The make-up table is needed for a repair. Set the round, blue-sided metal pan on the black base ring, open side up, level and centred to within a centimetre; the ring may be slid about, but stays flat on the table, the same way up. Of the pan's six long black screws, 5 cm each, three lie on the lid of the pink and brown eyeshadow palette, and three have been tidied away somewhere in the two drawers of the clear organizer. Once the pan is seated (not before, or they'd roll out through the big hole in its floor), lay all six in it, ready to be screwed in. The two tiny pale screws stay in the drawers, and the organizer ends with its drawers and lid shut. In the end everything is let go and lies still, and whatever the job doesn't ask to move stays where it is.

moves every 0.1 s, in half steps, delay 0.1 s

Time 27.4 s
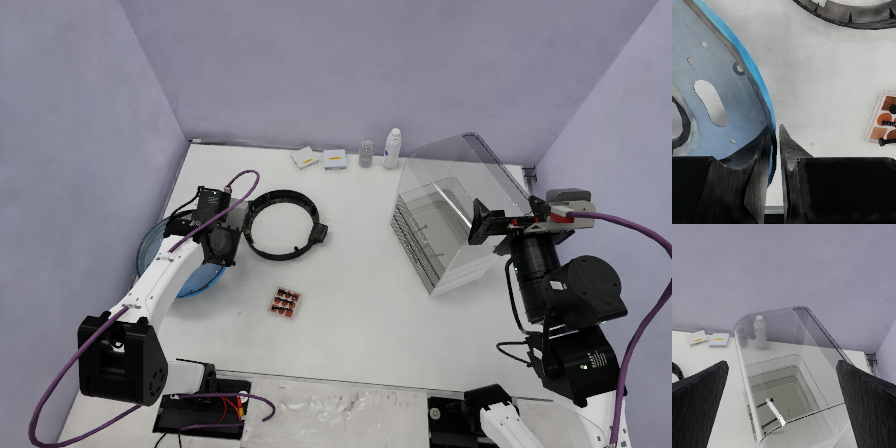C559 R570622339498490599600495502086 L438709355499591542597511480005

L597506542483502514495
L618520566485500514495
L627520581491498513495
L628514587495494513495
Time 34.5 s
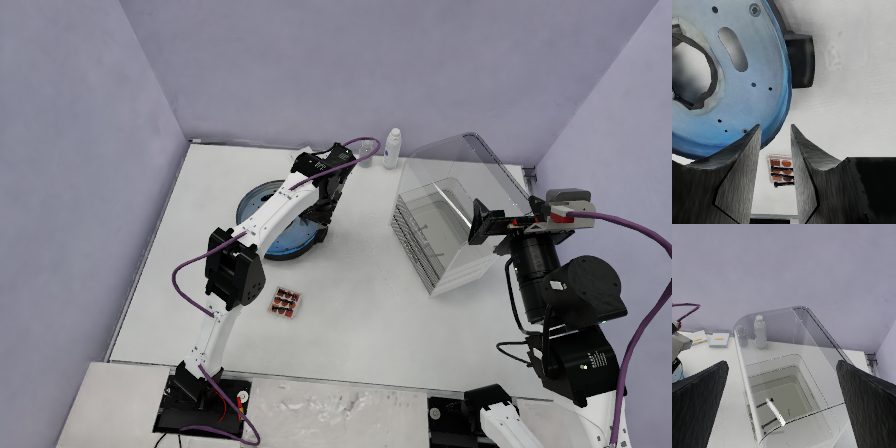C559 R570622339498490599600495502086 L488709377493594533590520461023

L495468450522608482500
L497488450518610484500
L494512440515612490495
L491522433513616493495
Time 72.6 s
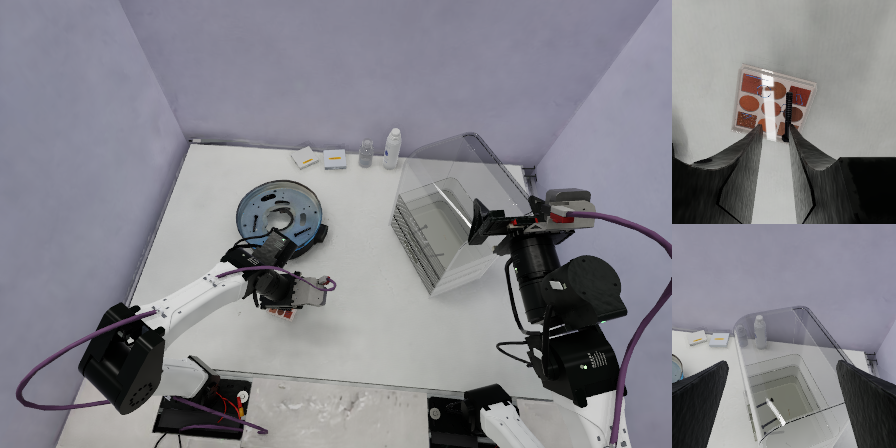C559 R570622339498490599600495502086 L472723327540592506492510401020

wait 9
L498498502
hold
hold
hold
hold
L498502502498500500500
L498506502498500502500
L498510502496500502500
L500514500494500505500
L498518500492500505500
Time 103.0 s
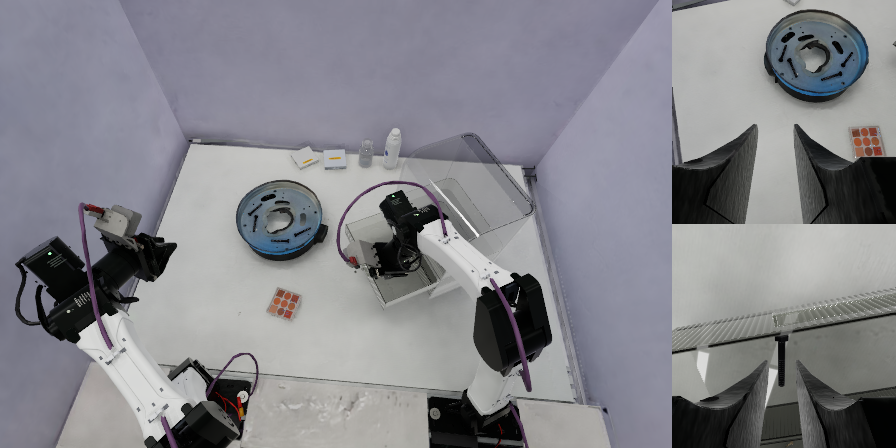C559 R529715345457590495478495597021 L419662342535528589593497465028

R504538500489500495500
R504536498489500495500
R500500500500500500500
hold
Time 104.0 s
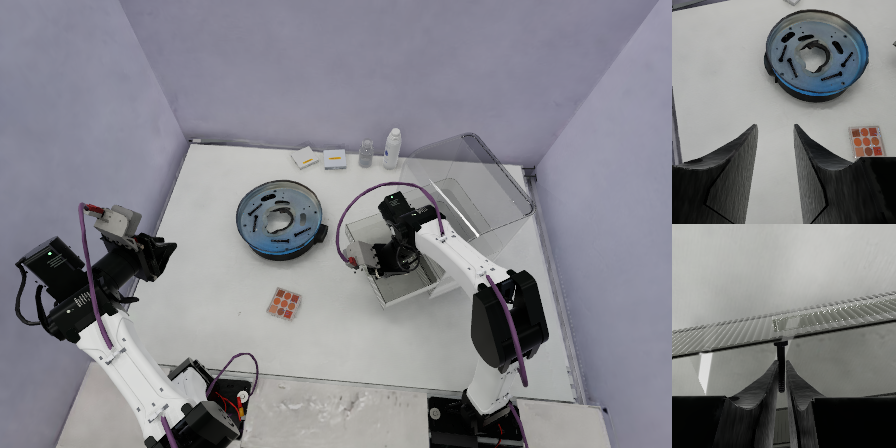C559 R529717345458591493477497597005 L419662342535528589593497465028

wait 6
R502482500504500502496
R502464500511500505496
R506420499523500512496
R508382501534500517496
R497376514538504520496
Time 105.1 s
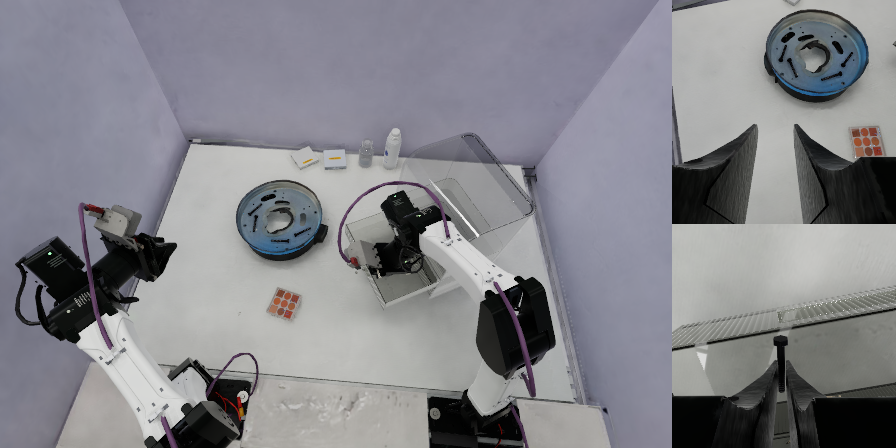C559 R529711345456590498478491597005 L419662342535528589593497465028

R487392526536506520496
R458440559525522524496
R429472592517536528496
R395486632516552539496
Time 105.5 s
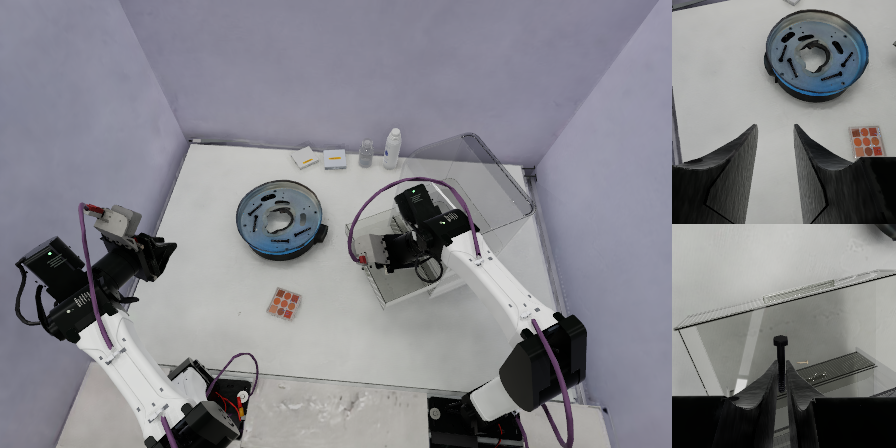C559 R529696345449585513480474594005 L419662342535528589593497465028

R368490661519562546496
R356490682521568550496
R353482690524574554496
R354472696528578557496
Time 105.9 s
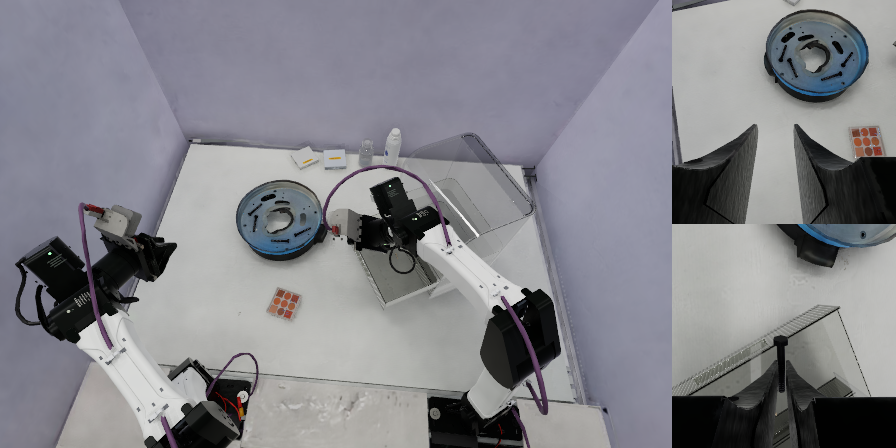C559 R512699363442575532511468594005 L419662342535528589593497465028

R354464696530580559496
R361462692530578559496
R369462685528576559496
R396480658524568552496
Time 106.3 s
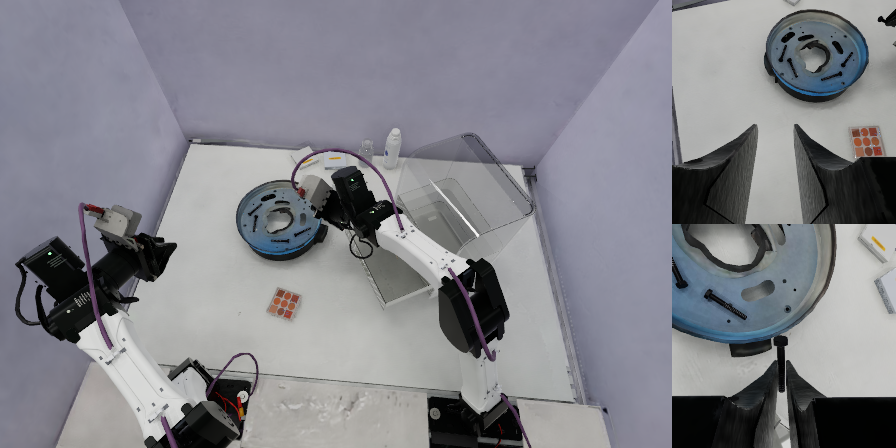C559 R491701386443559557547466582005 L419662342535528589593497465028

R419498631519560542496
R453534591506544523496
R473560565497530508496
R488562543494520501496
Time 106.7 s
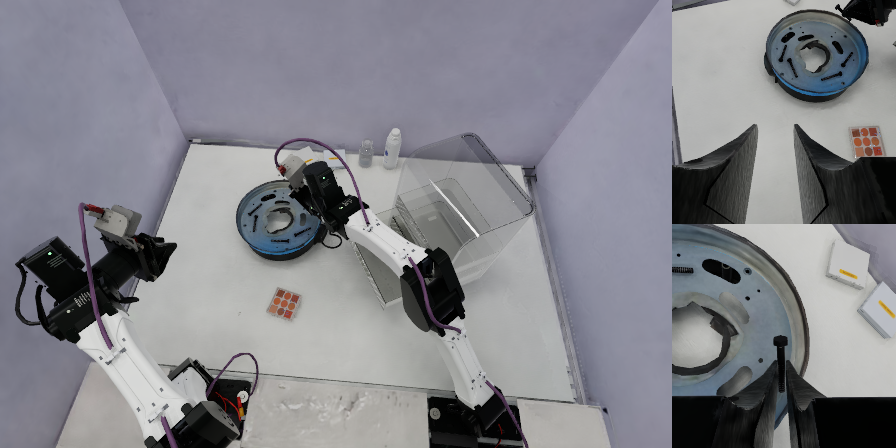C559 R478706402451549572569471567005 L419662342535528589593497465028

R499558528492514499496
R502546520496510500496
R500532518500508502496
R496514521505506506514
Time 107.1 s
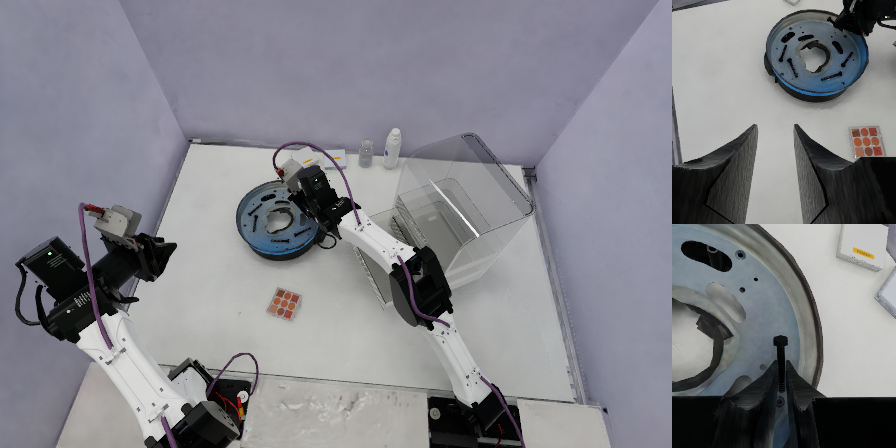C559 R478715403456555571571472565005 L419662342535528589593497465028

R496510521507506505511
R496510521507506505510
R496512521507506505500
R496512521505506506500
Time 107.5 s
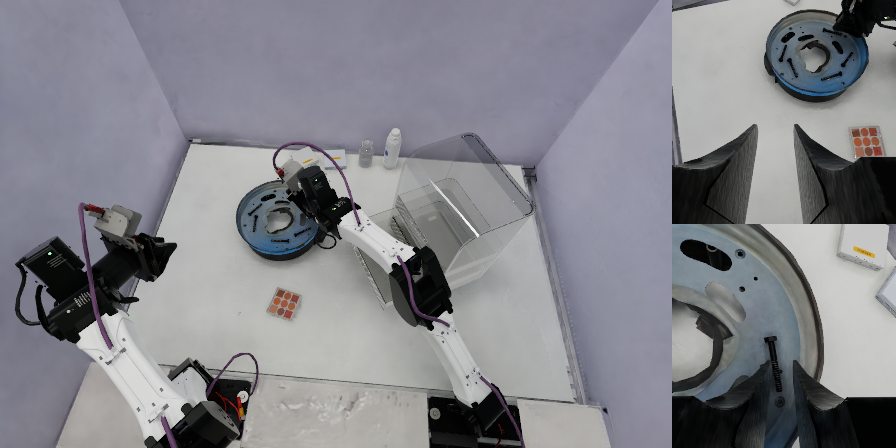C559 R478715403456555571571473565016 L419662342535528589593497465028

R496512521505506506500
R496496517507506507500
R493474513509504507500
R488420505517502512500
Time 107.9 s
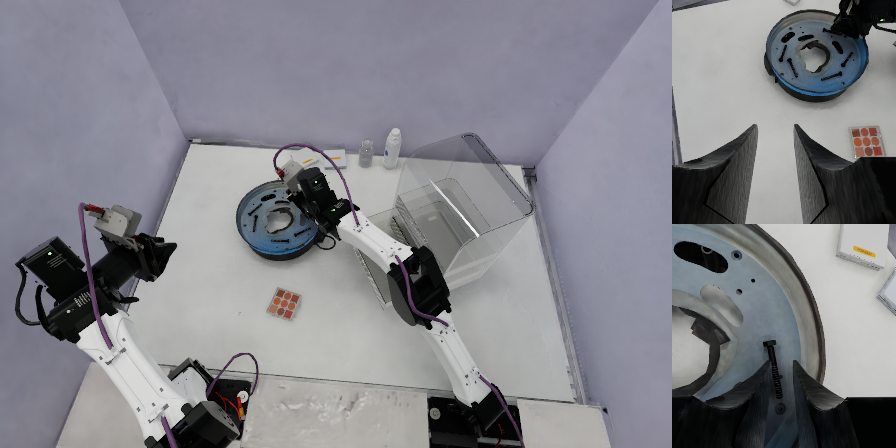C559 R478717404456554572572473564016 L419662342535528589593497465028

R486378499524502518500
R489360487526498519500
R492340477528496521500
R504350457519482506500
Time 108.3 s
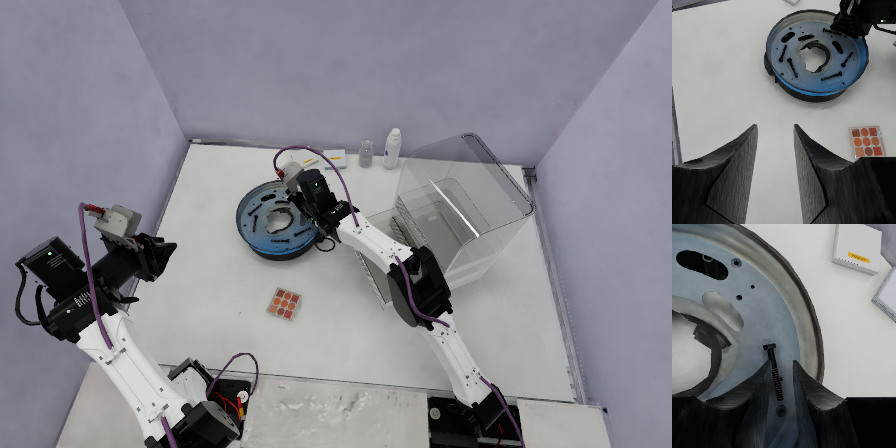C559 R477714404456550574573472562016 L419662342535528589593497465028

R514374444507468489500
R533420412492450467500
R552474380476436446500
R565510352467428431500
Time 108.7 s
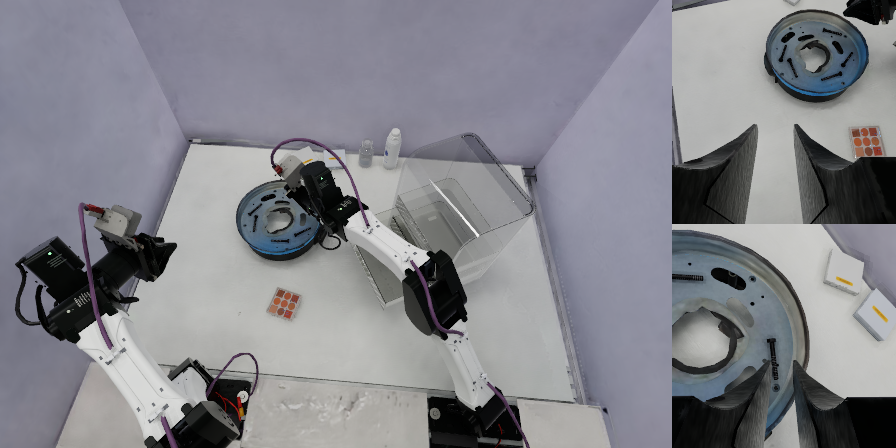C559 R478700397449550570564467570016 L419662342535528589593497465028

R576526341462422424500
R583532334460420422500
R585528328458418422500
R583512330458418426500
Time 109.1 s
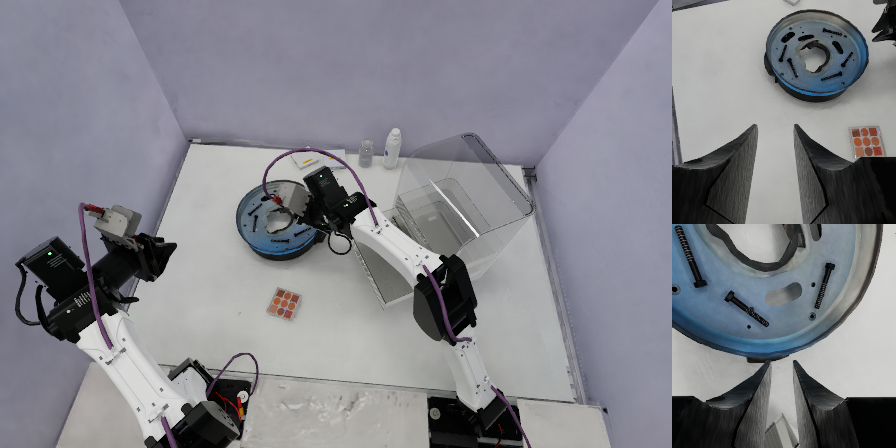C559 R488708379455578542526466590016 L419662342535528589593497465028

R579500329460418430500
R574498341461422434504
R579504355461430436500
R586498400471448451500
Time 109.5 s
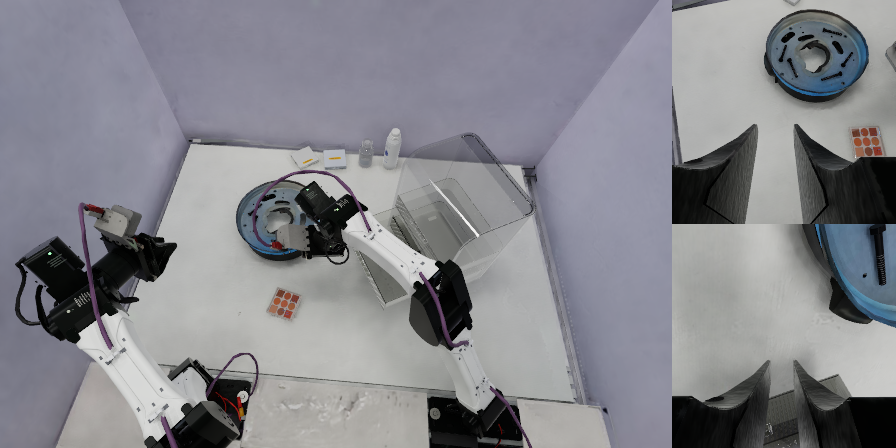C559 R496713358474596514483482597018 L419662342535528589593497465028

R592500438478464464500
R593500470485478473500
R595490488492488477500
R595470506500492478500
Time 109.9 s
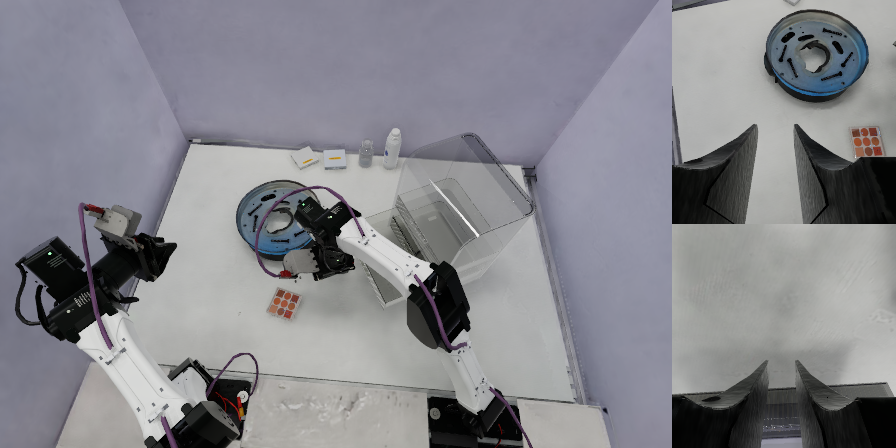C559 R505718350491600501465496593019 L419662342535528589593497465028

R596460512505494475500
R612462516509494467500
R631468522510496461500
R648470531513496454500
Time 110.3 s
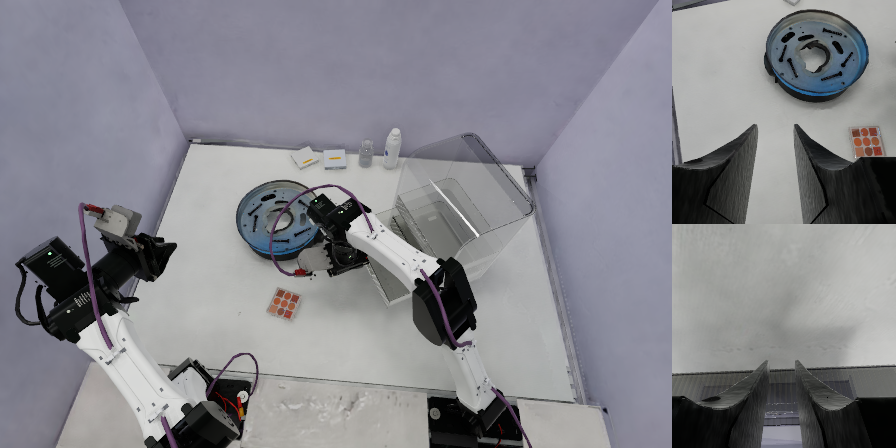C559 R515718354500600505463496593019 L419662342535528589593497465028

R657468538515498452500
R649466539512496461500
R636462536507496473500
R607460525504494483500
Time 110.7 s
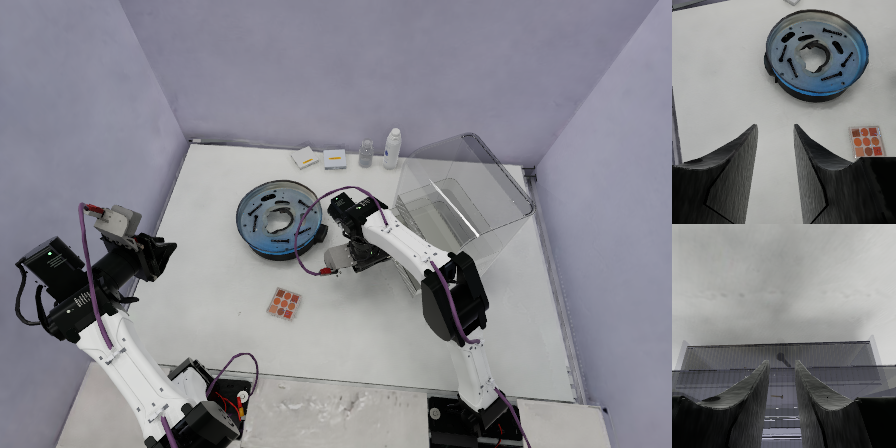C559 R534720360519598510463498593019 L419662342535528589593497465028

R582458516503494490500
R557458506501494492500
R542462498499492492500
R536464494499494494500
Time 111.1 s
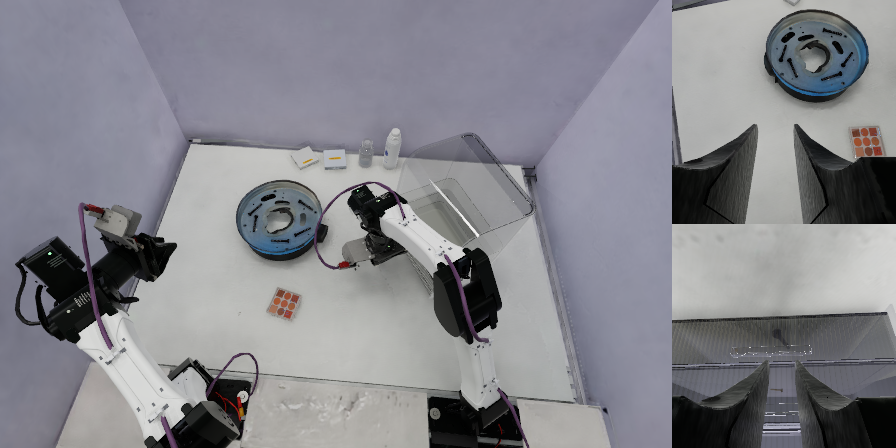C559 R544719365522597512463497593019 L419662342535528589593497465028

R533464490499496494500
R529464489499498494500
R527464487499498494500
R527464487
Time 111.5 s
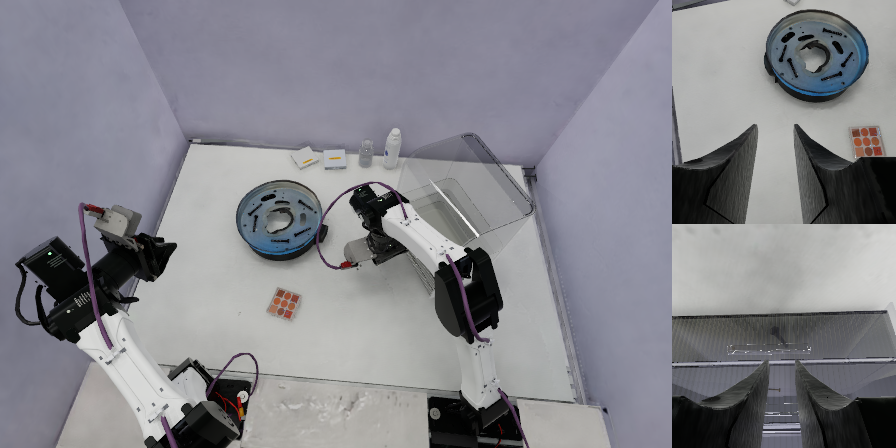C559 R545719366522597512462497592019 L419662342535528589593497465028

R527464487499498494500
R525466487
R519476490
R515490488496500496500
